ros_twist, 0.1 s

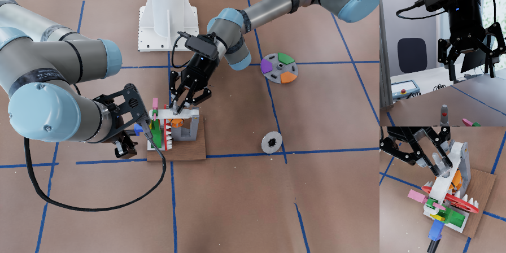R 593 -120 238, -35 18 -92, 89 36 -27, 86. L 524 8 217, 78 -57 -27, -59 -81 -1, 22. Camera 863 -5 804, -43 7 -90, 7 100 4

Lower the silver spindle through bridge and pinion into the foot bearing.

right_twist: {linear: {x: 0.000, y: 0.000, z: 0.000}, angular: {x: 0.00, y: 0.00, z: 0.00}}
right_gripper: {position: 0.087}
left_twist: {linear: {x: -0.002, y: 0.002, z: -0.009}, angular: {x: 0.00, y: 0.00, z: 0.00}}
left_gripper: {position: 0.000}
